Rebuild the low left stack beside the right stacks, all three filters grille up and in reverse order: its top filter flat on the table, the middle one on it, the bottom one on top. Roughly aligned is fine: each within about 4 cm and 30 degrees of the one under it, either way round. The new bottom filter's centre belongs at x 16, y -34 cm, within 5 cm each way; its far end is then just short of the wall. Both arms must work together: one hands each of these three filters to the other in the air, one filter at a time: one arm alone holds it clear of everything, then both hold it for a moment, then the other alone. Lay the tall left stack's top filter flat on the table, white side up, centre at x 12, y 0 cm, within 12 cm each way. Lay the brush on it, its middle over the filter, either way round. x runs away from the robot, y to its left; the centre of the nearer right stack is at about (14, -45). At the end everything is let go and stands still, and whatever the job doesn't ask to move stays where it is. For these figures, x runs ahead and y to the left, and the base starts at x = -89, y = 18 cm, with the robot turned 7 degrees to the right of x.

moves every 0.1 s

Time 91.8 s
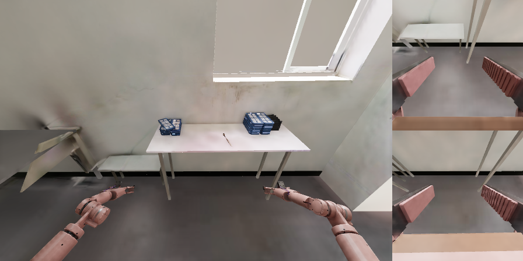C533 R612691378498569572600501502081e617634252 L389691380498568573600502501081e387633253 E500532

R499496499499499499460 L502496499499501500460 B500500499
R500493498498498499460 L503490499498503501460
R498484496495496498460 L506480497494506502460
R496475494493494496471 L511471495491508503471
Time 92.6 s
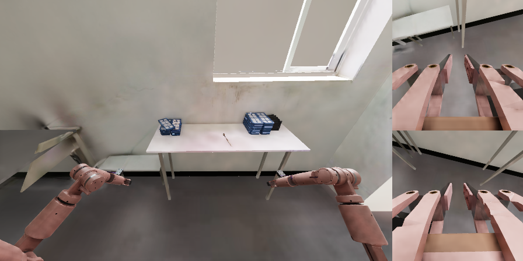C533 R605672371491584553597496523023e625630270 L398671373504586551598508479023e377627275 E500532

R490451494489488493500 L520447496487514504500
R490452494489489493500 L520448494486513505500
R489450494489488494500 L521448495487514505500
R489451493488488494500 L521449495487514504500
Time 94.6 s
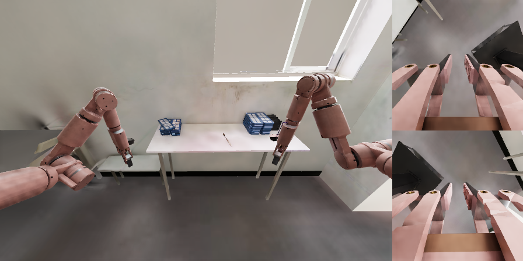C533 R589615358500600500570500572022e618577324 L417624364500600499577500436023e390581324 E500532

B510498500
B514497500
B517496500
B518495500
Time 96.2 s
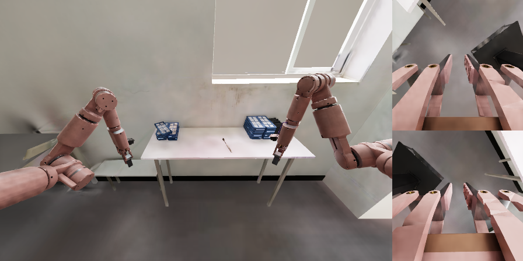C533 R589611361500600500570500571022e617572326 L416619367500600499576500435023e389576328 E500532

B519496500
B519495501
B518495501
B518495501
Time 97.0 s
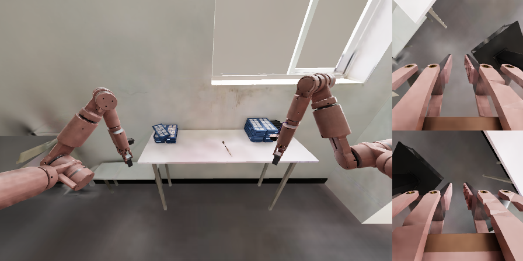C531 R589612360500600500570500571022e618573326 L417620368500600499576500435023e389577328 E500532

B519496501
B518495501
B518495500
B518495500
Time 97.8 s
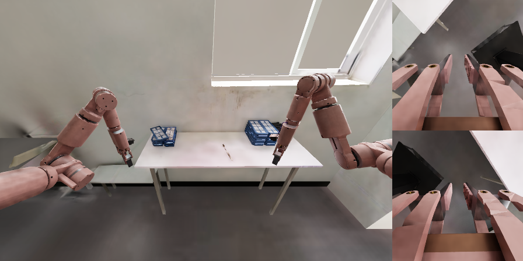C532 R587612359500600500571500571022e616574325 L415621367500600499576500435023e387578328 E500532

B519495500
B519495501
B519495501
B518495500
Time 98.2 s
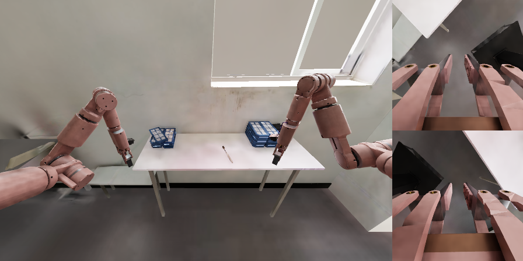C532 R588611359500600500571500571022e617572325 L416619367500600499576500435023e388576328 E500532

B518495500
B518495501
B519496501
B519496501
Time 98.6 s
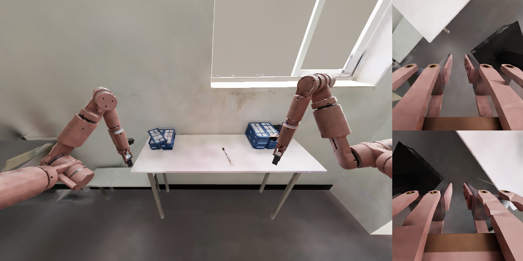C531 R586613360500600500570500572022e615574326 L413621366500600499577500436023e386579327 E500532

B519496500
B519495500
B519495501
B519495501
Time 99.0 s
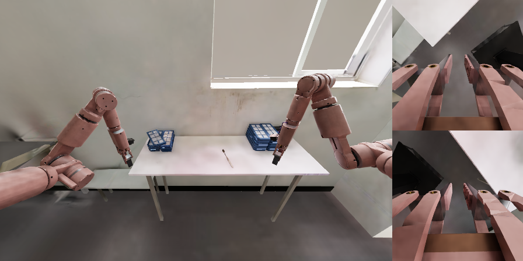C533 R591613359500600500571500570022e619575324 L419622368500600499575500434023e391579329 E500532

B518495500
B518496500
B518496501
B519496501
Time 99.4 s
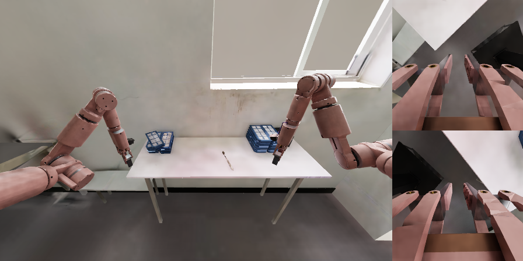C532 R590610361500600500570500571022e618571327 L417618367500600499576500435023e390576328 E500532

B519495500
B519495500
B519495501
B519495501
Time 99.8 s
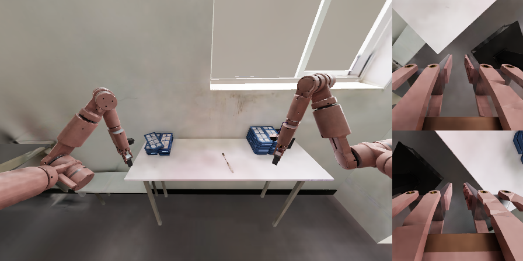C531 R589611359500600500571500570022e617572324 L417619369500600499575500434023e389576330 E500532

B519496500
B519496500
B518496501
B518495501
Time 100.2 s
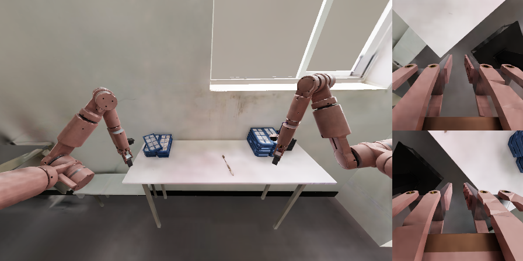C532 R590610361500600500570500571022e619571327 L418618368500600499576500435023e390575328 E500532

B518495501
B519495500
B519495500
B519495501
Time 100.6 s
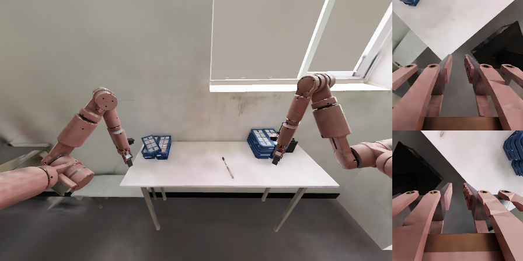C532 R589611360500600500570500572022e618573326 L416620365500600499577500436023e389577326 E500532

B519495501
B519496500
B518496500
B518496501
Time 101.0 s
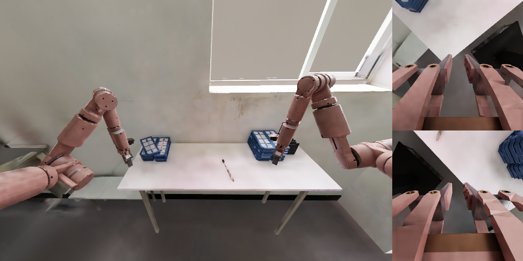C532 R587616359500600500570500572022e616577325 L414624364500600499577500436023e387581325 E500532

B518495501
B519495500
B519495500
B519495501
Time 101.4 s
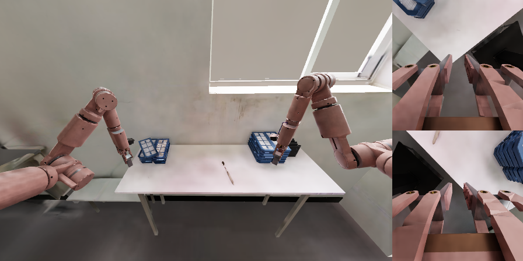C532 R591608363500600500569500572022e620569329 L418616368500600499577500436023e391574328 E500532

B519496501
B519496500
B519496500
B518495501
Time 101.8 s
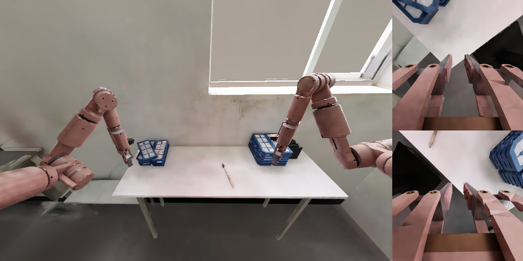C532 R588610362500600500570500572022e617572328 L416619367500600499577500436023e389576328 E500532

B518495501
B518495500
B519495500
B519496501
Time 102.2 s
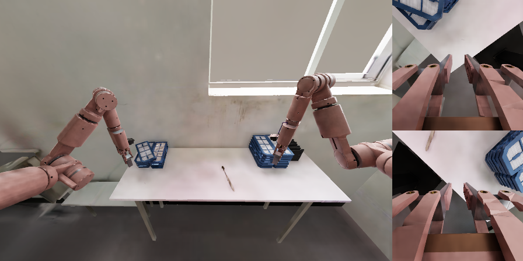C532 R587612360500600500571500571022e615574325 L414621368500600499576500435023e387578328 E500532

B519496501
B519496500
B518495501
B518495501
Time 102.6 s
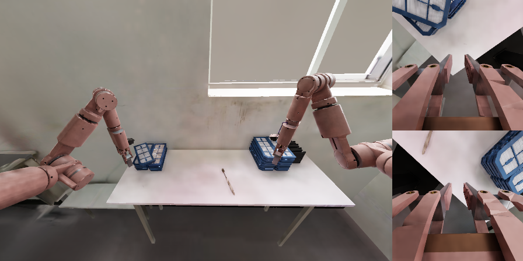C532 R588611361500600500570500571022e617572326 L416619367500600499577500436023e388577327 E500532

B518495500
B519495500
B519495501
B519496501
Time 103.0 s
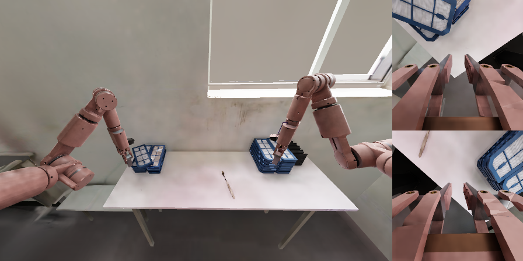C532 R591614363500600500570500571022e620575329 L419622370500600499576500435023e391579330 E500532

B519496500
B519496500
B519495501
B519495501
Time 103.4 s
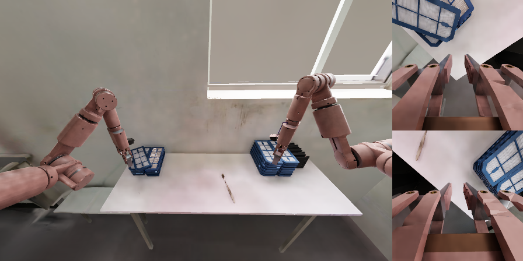C532 R587611360500600500572500570022e615573325 L415619370500600499575500434023e387577331 E500532

B519495500
B518495500
B518495501
B518496501
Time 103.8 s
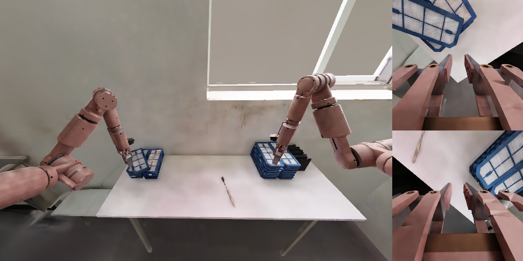C532 R591609361500600500570500572022e620571327 L418618367500600499577500436023e391575327 E500532

B519496501
B519496500
B519495500
B519495501
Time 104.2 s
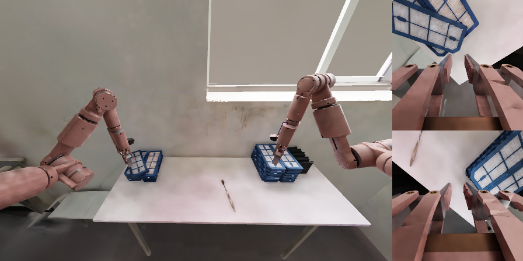C532 R589612361500600500570500571022e617573326 L416620367500600499577500436023e389578327 E500532

B518495501
B518495500
B518496500
B519496500
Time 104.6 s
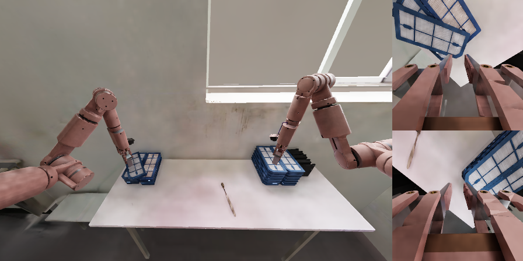C532 R590610357500600500570500571022e619571322 L417618364500600499576500435023e390575324 E500532

B519496501
B519495501
B519495500
B519495500
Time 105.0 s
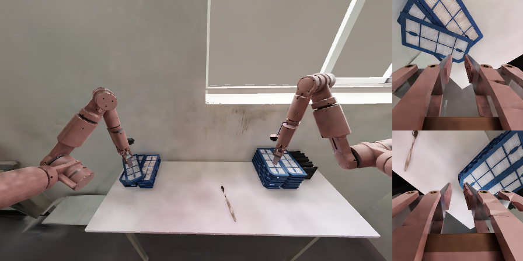C532 R586610359500600500571500570022e614571324 L414618369500600499575500434023e386575330 E500532

B519495501
B519495501
B518495500
B518496500
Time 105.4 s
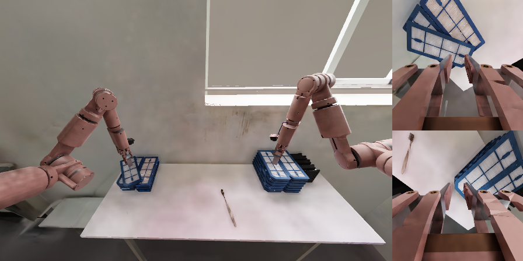C531 R589609361500600500570500571022e617571326 L416618368500600499576500435023e388575329 E500532

B518496501
B519496501
B514496501
B509497500
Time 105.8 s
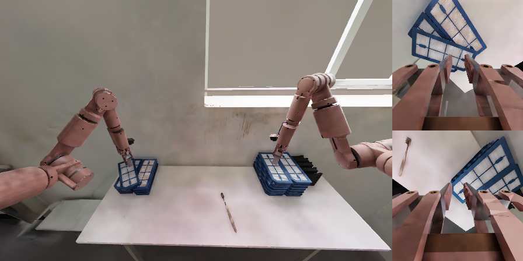C532 R588613361500600500570500572022e617575326 L415622366500600499577500436023e388579326 E500532

hold
hold
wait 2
L499501500500496500500
L499502500500492500500
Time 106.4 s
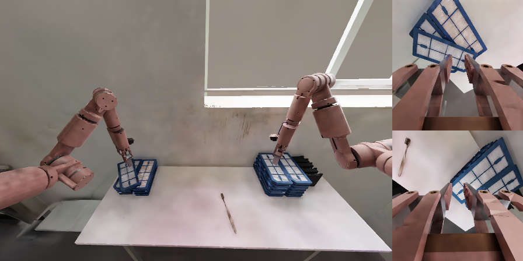C532 R588613360500600500570500572022e617575326 L415621366500600500578500438023e388579326 E500532

L497505500500483500500
L495507499500475500500
L494509499500466500500e496508497
L493511499500459500500e496509496
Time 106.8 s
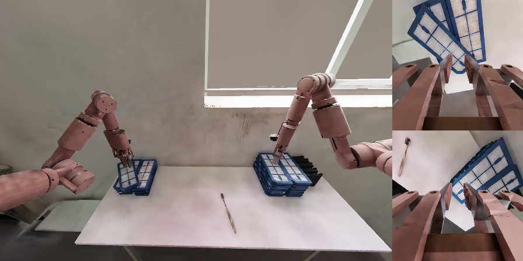C532 R588613360500600500570500572022e617575326 L413624366500600500597500474023e388582325 E500532

L490512499500458501500
L492512499500457500500
L494511498500465499500
L495509498500472499500
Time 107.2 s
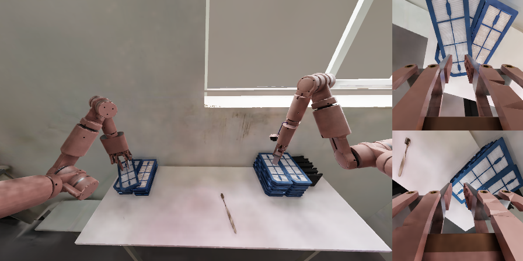C532 R588613360500600500570500572022e617575326 L409629365499600500593501536023e390588322 E500532

L497516499499483500500e495509495
L500524500499493500500e490511494
L498520499
L499514499
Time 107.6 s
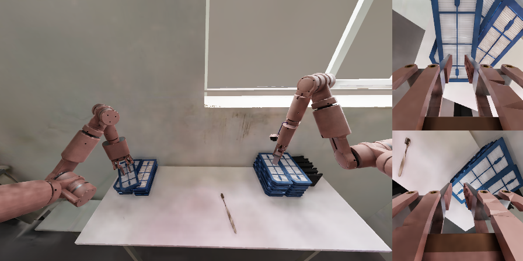C532 R588613360500600500570500572022e617575326 L409637365500600500586500551023e389592320 E500532

L500507500
L499502499
hold
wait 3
L499506499
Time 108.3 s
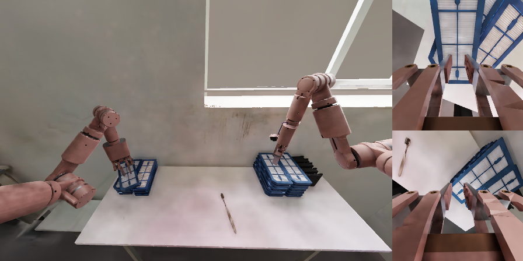C532 R588613360500600500570500572022e617575326 L409638365500600500586500551023e388593319 E500532

L498511498501501500500
L499511498
L500510499
L500506500500500500477
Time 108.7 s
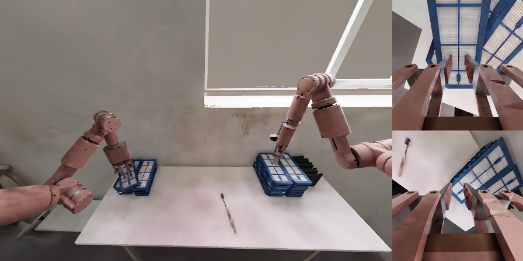C532 R588613360500600500570500572022e617575326 L408643365500600500586500551018e387596317 E500532

L499502500500500500477
L500500500500500500489
hold
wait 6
L500496497
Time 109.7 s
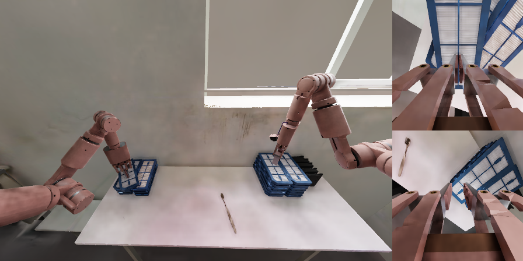C532 R588613360500600500570500572022e617574326 L408643364500600500586500551002e387596317 E500532

L499491495
L500481489500501500499
Re509494500 L502472483
Re511492499 L510476486500510500499
